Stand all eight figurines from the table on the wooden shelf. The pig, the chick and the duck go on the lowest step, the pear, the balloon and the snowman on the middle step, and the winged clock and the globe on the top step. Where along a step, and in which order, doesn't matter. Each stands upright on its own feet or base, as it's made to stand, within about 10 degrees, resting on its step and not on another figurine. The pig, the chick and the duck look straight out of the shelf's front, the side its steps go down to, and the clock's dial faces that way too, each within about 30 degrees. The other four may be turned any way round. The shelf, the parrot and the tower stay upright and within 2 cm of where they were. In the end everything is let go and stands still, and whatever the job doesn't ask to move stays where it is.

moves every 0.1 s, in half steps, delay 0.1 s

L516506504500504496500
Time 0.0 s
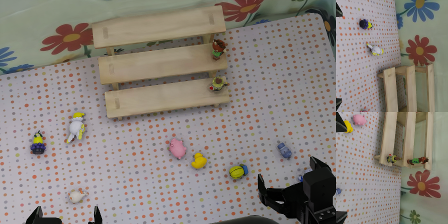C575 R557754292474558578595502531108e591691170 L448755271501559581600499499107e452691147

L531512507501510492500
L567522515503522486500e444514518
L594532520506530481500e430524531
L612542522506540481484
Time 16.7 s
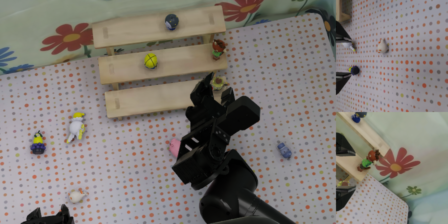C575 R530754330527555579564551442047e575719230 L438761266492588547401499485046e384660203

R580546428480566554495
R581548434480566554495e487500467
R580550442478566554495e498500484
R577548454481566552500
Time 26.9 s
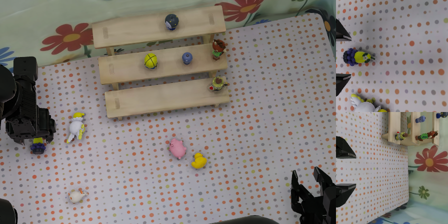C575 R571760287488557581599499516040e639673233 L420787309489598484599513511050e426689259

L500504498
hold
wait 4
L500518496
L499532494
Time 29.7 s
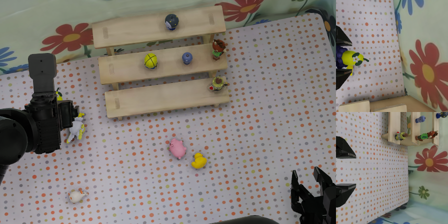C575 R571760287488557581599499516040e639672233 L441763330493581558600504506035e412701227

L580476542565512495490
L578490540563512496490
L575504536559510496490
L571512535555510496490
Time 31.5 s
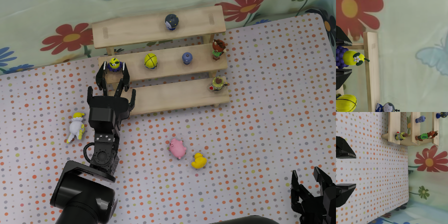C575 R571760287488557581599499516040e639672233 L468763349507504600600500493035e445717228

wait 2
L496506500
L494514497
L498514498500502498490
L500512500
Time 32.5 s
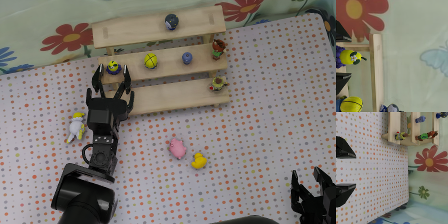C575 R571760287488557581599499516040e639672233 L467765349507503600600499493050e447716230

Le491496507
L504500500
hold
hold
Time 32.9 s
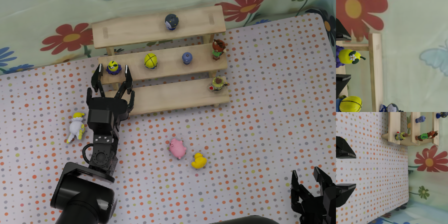C575 R571760287488557581599499516040e639672233 L468765349507503600600499493052e447716231

hold
hold
hold
hold
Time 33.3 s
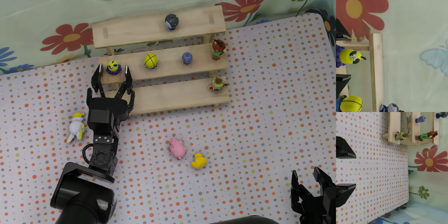C575 R571760287488557581599499516040e639672233 L468766349507504600600499493052e446716231

L499498494
L499498488
L500500466
L502498446
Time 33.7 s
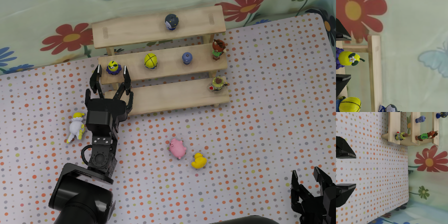C575 R571760287488557581599499516040e639672233 L467764346507503600600499493052e444716226

L511504429486486482500
L524510422473472465500
L547512434467460450500
L545518452460450444500
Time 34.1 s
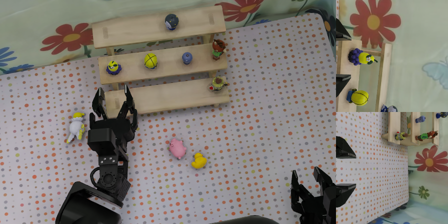C575 R571760287488557581599499516040e639672233 L469768332489521597597480516052e441718214

L550514463458448439505e554512479
L544512466458448439505e557508496
L546514467458450441508
L546514467460448440505
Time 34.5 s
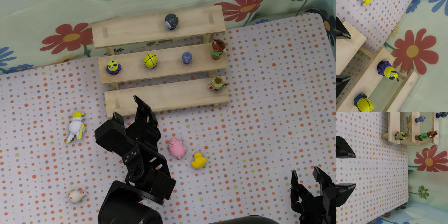C575 R571760287488557581599499516040e639672233 L478772324471560575566455561057e453720211

L540516468460448442507
L537516470458448443505e533494548
L537514472460446444506e499492572
L538506482463450448500
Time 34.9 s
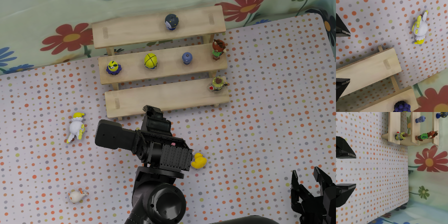C575 R571760287488557581599499516040e639672233 L486777316482590539514463592065e462720218

L538508478461452448500
L538508478461450446500
L536510480461450448500
L534512479461452448500
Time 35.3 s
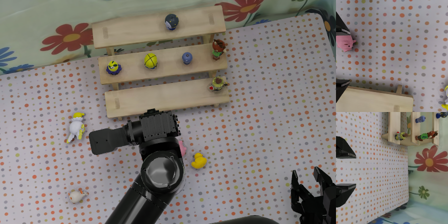C575 R571760287488557581599499516040e639672233 L495781309513599508469497595066e461717230

L530520485467456454500
L523528488470460461500
L513526495482478478500
L500520504496494496500
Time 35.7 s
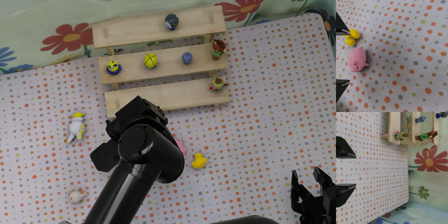C575 R571760287488557581599499516040e639672233 L501786305540591494449527582066e459715236

L502508502
Le491498505
Le491498505
L498500504
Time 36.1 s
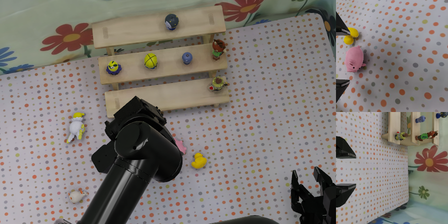C575 R571760287488557581599499516040e639672233 L501787305540591494450527582066e459715237

hold
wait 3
L506514501500498500500
L510528499
L513536495498496500500
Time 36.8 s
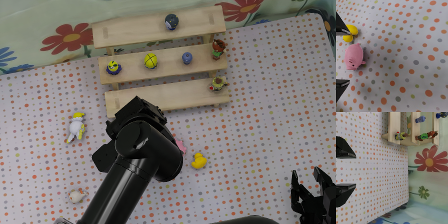C575 R571760287488557581599499516040e639672233 L502790306540591495449527582066e459714237

L510536497
L506524499
L504514498
L502506500500500500471
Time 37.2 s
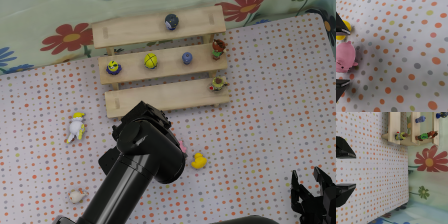C575 R571760287488557581599499516040e639672233 L504795305540592495448527581066e459713239

L500502500500502500471e481496510
L500500500500500500480e481496510
L492500501502500502489
L498494500500500500489
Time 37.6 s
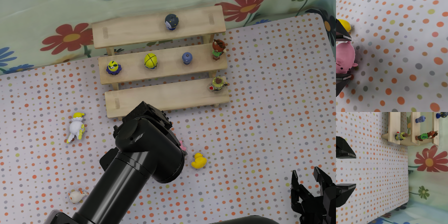C575 R571760287488557581599499516040e639672233 L504795306540591495448527581050e457713240

L498488498500500502489
L495466493508510505490
L491448489514520505490
L481458486527538511490e423500484
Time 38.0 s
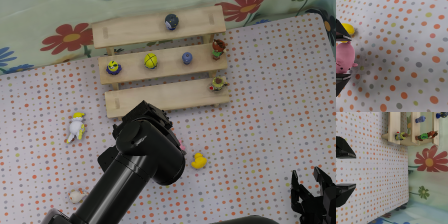C575 R571760287488557581599499516040e639672233 L503789305537593497453522585050e451713239

L475470487539552516490e410494481
L471476487542558518490
L475478487542560518490
L475482491542560518490
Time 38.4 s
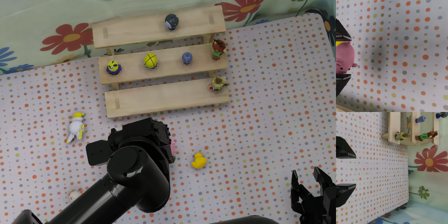C575 R571760287488557581599499516040e639672233 L497783304527595513490489599050e435711235

L473484493540558518490
L472484497540556518490
L472486501540556518490
L471490507540558518490e439468484
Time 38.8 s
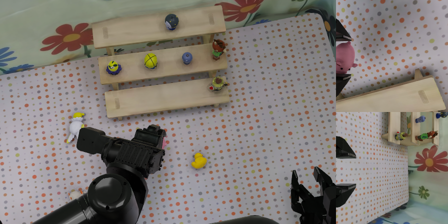C575 R571760287488557581599499516040e639672233 L492779305524591533533460586050e420706232

L467492511540556518490e443466484
L467496513538554518490
L466496517538556518490
L463496524540556518490
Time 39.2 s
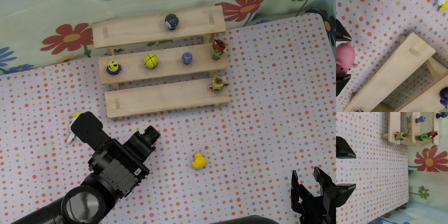C575 R571760287488557581599499516040e639672233 L486777309530582549569446547050e410698230

L461500528540554518490
L463502530538552518490
L462500532538552520490
L460500534538552518490e487482507
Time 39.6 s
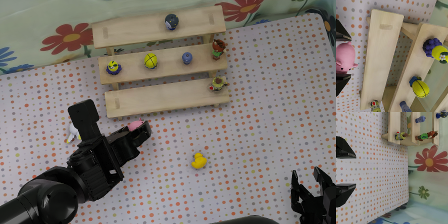C575 R571760287488557581599499516040e639672233 L480776316542569559586450497050e404692233

L462502536538552518490e493488507
L460504538536550518490
L462502536537552516490
L464502536539552516490
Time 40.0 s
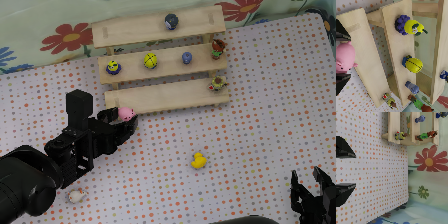C575 R571760287488557581599499516040e639672233 L474776323558558557580469449050e404690236

L464504535538550518490
L469508527537546516490
L471510525533544513490
L481516512517524508490
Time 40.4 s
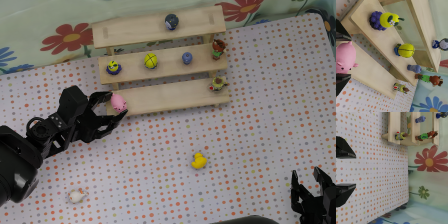C575 R571760287488557581599499516040e639672233 L469777330572551548556498417050e409692241

L487516509506506505490e522518502
L498510498
hold
hold
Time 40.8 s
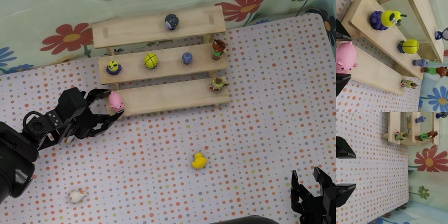C575 R571760287488557581599499516040e639672233 L468779330572551547555501416050e413694242

hold
hold
hold
hold
